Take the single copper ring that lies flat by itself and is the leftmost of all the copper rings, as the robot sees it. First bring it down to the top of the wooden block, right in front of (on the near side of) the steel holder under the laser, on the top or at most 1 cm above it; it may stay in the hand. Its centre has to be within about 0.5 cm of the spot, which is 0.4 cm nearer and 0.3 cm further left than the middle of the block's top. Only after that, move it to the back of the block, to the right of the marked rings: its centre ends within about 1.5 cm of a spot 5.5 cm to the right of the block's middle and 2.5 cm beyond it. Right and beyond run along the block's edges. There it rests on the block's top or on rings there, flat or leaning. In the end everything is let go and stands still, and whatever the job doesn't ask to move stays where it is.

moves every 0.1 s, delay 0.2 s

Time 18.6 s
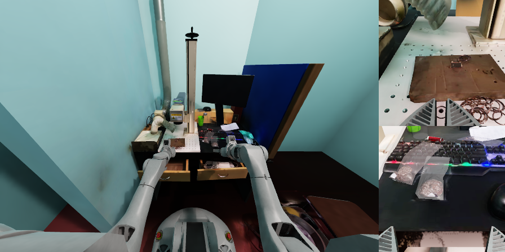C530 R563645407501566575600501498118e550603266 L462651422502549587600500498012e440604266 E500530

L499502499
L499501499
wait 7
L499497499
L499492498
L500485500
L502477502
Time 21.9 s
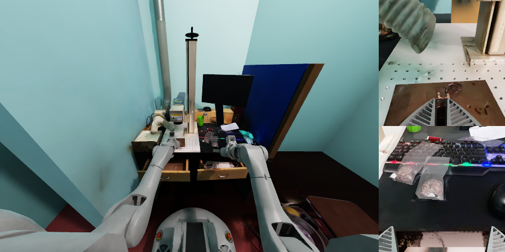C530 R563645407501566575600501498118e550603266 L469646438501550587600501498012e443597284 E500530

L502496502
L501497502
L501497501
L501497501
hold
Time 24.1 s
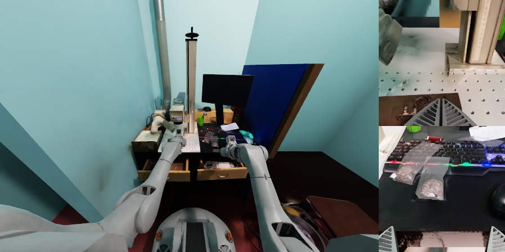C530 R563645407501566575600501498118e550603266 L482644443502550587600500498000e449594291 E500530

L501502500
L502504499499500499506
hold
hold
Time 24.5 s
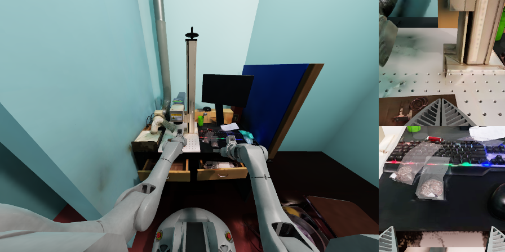C530 R563645407501566575600501498118e550603266 L483643443502550587600500498000e449593292 E500530

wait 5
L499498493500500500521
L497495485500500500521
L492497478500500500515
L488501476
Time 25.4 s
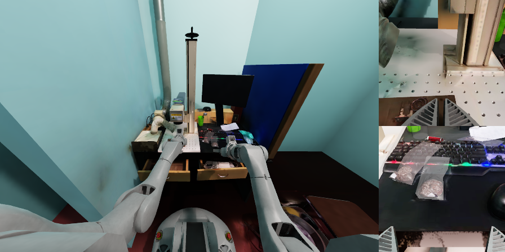C530 R563645407501566575600501498118e550603266 L483642442502549587600499498012e449594290 E500530

L489503479
L494503487
L494503490
L493502490
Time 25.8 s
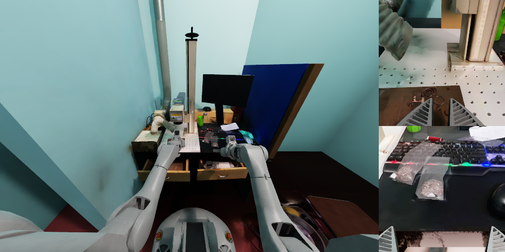C530 R563645407501566575600501498118e550603266 L479641435502549587600499498020e446598283 E500530

L492502490e491504492
L494502491e491503494
L494502493
L495503494
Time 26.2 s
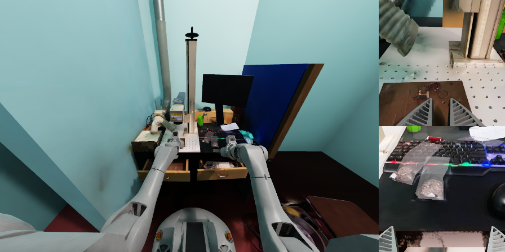C530 R563645407501566575600501498118e550603266 L477641431503549587600498498020e444600280 E500530

L496502494
L496502494
L496502495
L496502496
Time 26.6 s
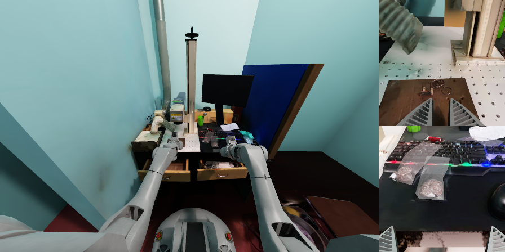C530 R563645407501566575600501498118e550603266 L476641429502549587600499498020e443601278 E500530

L498502498
L499502499
L499502499
L499502499
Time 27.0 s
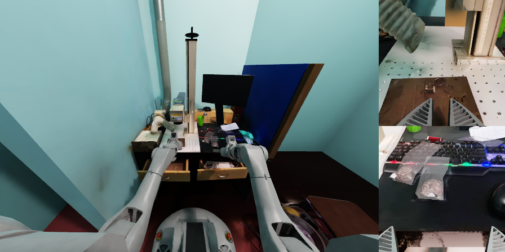C530 R563645407501566575600501498118e550603266 L475641428502549587600499498020e442601277 E500530

L499502499
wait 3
L503500508500498500500
L507500517500496500500
L508498522500495501500
L507497522501496501500
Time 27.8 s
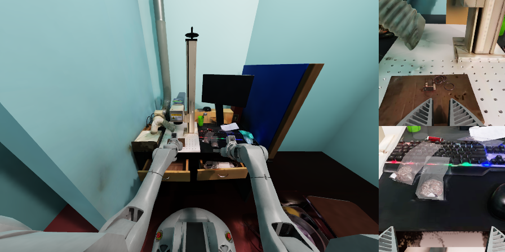C530 R563645407501566575600501498118e550603266 L475642429501550586600499500020e444600278 E500530

L506496519501497500500
L503497515501497501500
L500496510
L500497508e497494510
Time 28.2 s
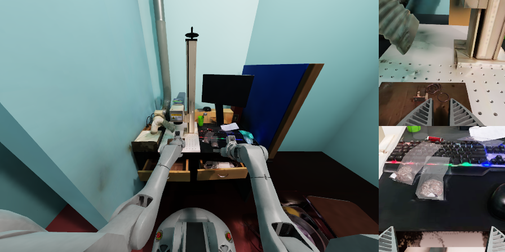C530 R563645407501566575600501498118e550603266 L478643437496550586600499505020e448597285 E500530

L499498508e494494510
L498499509
L498499508
L500499507
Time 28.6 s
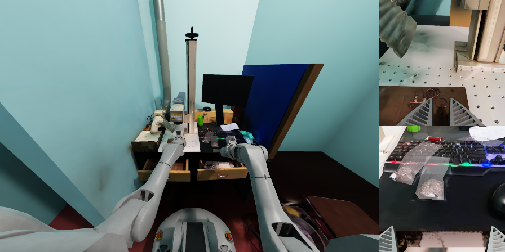C530 R563645407501566575600501498118e550603266 L479643439495550586600499506020e448595288 E500530

L501499507
L502499507
L502498505
L502497503
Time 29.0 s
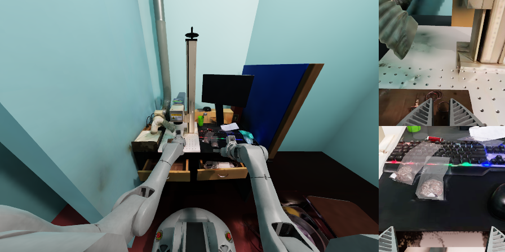C530 R563645407501566575600501498118e550603266 L478644441494550586600500507020e448594290 E500530

L502497502
L502498502
L501499501
hold
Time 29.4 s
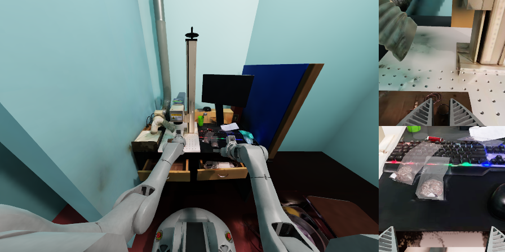C530 R563645407501566575600501498118e550603266 L478644442495550587600500506020e448593291 E500530

hold
L501501505
L501503508
L500503509
L500502507
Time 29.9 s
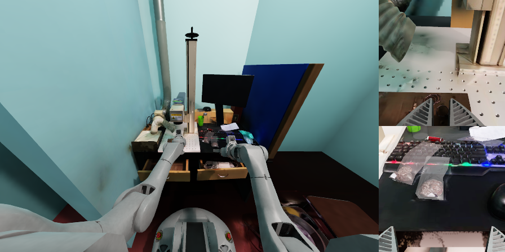C530 R563645407501566575600501498118e550603266 L479644443495550587600500506020e448592292 E500530

L500501505
L499503501
L499504499
L499506497
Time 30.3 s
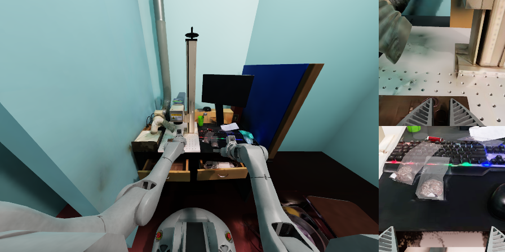C530 R563645407501566575600501498118e550603266 L479645445495550587600500506020e449591294 E500530

L499508496
L499508497e494499501
L499505498e494499502
L493503499
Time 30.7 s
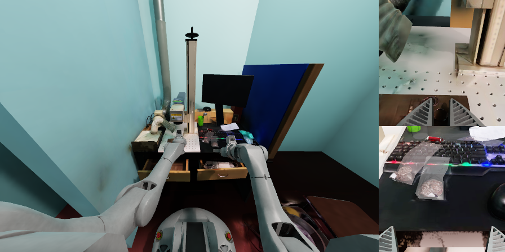C530 R563645407501566575600501498118e550603266 L480646445495549587600499506020e449591294 E500530

L495504498
L496504498
L497503499
L497503499
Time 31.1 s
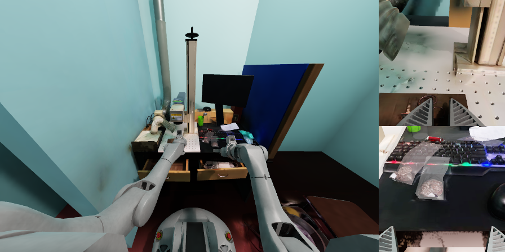C530 R563645407501566575600501498118e550603266 L480646445495549587600499506020e447591295 E500530

L498503499
L499503499
L499502499
L499502499
L499502499
L500502499
L500502499
L500502499
L500502499
L500502499
L500502499
L500502499
L499499500
L499496500
L497496501
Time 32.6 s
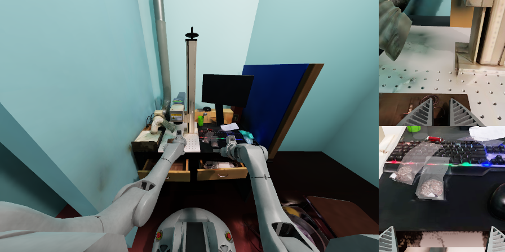C530 R563645407501566575600501498118e550603266 L479646445495549587600500506020e447591295 E500530

L496496502
L498499501
L500501500
L501502500
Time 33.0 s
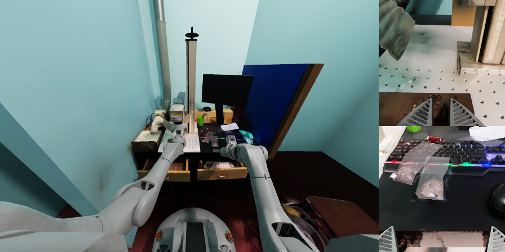C530 R563645407501566575600501498118e550603266 L478646444494550586600500506020e447591295 E500530

L501502499
L501502499
L502502499
L502502500
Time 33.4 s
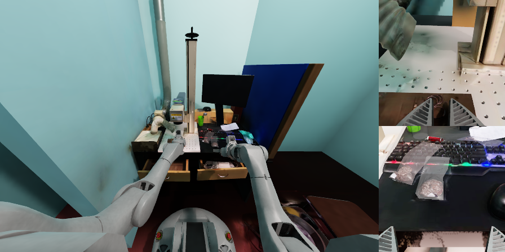C530 R563645407501566575600501498118e550603266 L477646445494549587600500507020e447591294 E500530

L501502500
L502502499
L502502499
L502502499
L502502499
L502502499
L502501499
L502501499
L501502499
L501502499
L502500499
L503499499
L505499500
L507499500
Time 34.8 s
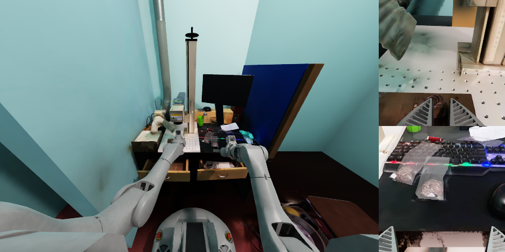C530 R563645407501566575600501498118e550603266 L477646444494549587600500507020e447591294 E500530

L508499501
L508499501
L508499501
L508499502
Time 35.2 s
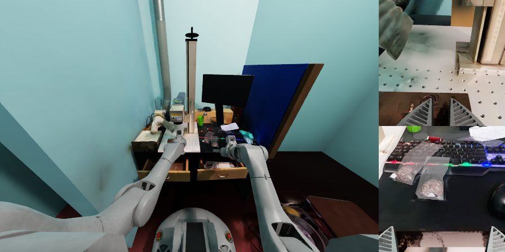C530 R563645407501566575600501498118e550603266 L479646444494550587600500507020e448591295 E500530

L508499502
L506499501
L504499501
L502499501
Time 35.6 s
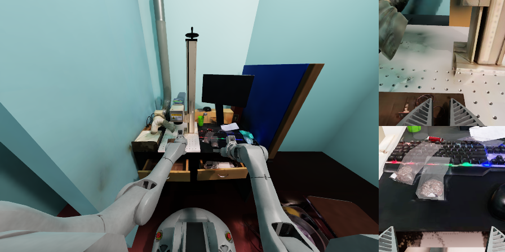C530 R563645407501566575600501498118e550603266 L481646445494550587600499507020e449590295 E500530

L502499500
L502499500
L502499501
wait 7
L505499502
L508499504
L509500505
L508499505
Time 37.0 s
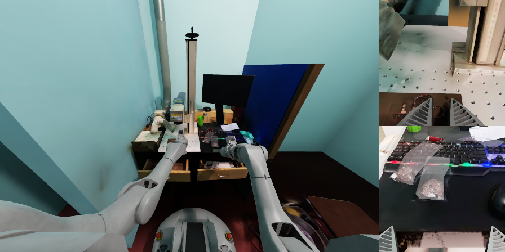C530 R563645407501566575600501498118e550603266 L482646445495550587600500506020e449590296 E500530

L506499504
L505499503
L503497502
L501494501
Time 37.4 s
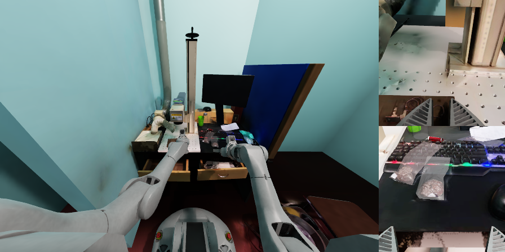C530 R563645407501566575600501498118e550603266 L485646447495550587600500506021e451588298 E500530

L501490498e494500501
L500487496e493502498
L496490499
L498495501
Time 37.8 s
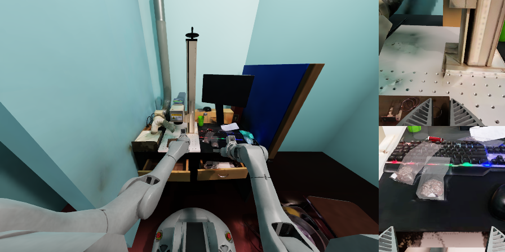C530 R563645407501566575600501498118e550603266 L486644446495550586600500506021e450588298 E500530

L499497501
L499497501
L499497501
L500496502
L500497501
L500498501
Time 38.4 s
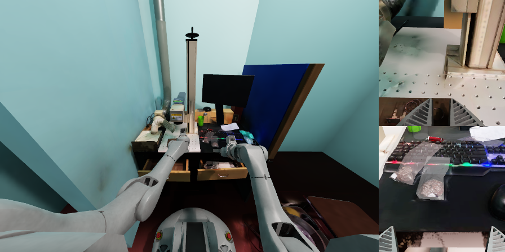C530 R563645407501566575600501498118e550603266 L485643445495550586600500506021e449588298 E500530

L500498501
hold
hold
L500495492500499500522
L501491483500499500522
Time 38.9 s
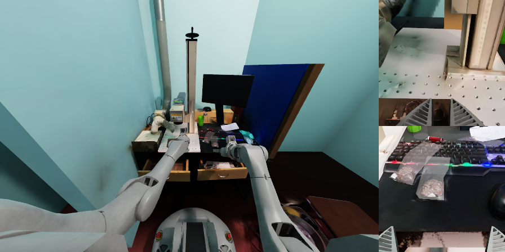C530 R563645407501566575600501498118e550603266 L485643445495550587600500506021e449589297 E500530

L503493474499500499513
L503496472
L502498475
L501500483
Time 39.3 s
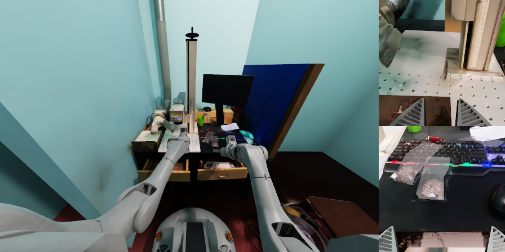C530 R563645407501566575600501498118e550603266 L486638439494549587600499507040e449593292 E500530

L502501486
L501500487
L501501488
L501501490
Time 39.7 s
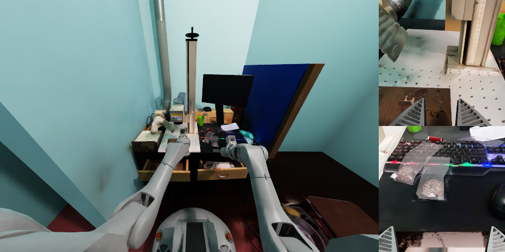C530 R563645407501566575600501498118e550603266 L486637433494550587600499507040e448596286 E500530

L502501492
L502501493
L501501493e495502497
L501501493e495502497
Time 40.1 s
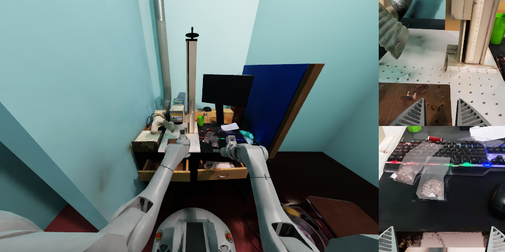C530 R563645407501566575600501498118e550603266 L486636430494550587600499507040e448598284 E500530

L499501494
L501502495
L501502497
L501502498
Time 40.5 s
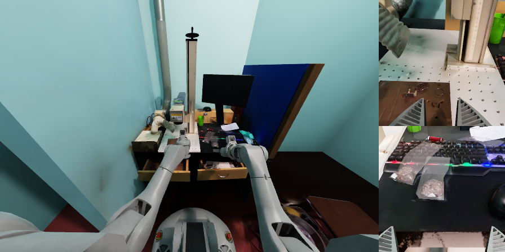C530 R563645407501566575600501498118e550603266 L486636428494550587600499507040e447598283 E500530

L501502498
L500502499
L501502499
hold
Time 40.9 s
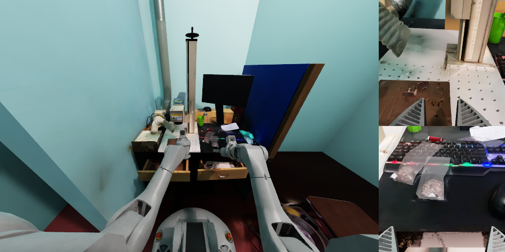C530 R563645407501566575600501498118e550603266 L486636427494550587600499507040e447599282 E500530

hold
hold
hold
hold
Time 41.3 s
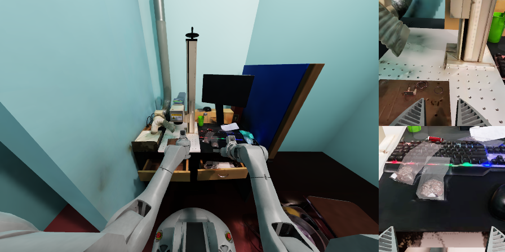C530 R563645407501566575600501498118e550603266 L487636427495550586600499507040e447599282 E500530

hold
hold
hold
hold
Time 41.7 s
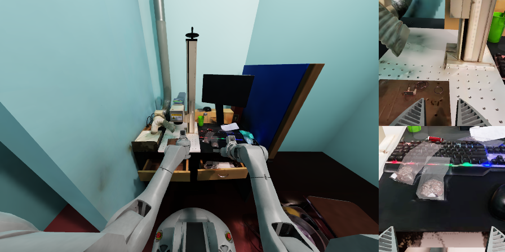C530 R563645407501566575600501498118e550603266 L487636427495550586600499507040e447599282 E500530

done
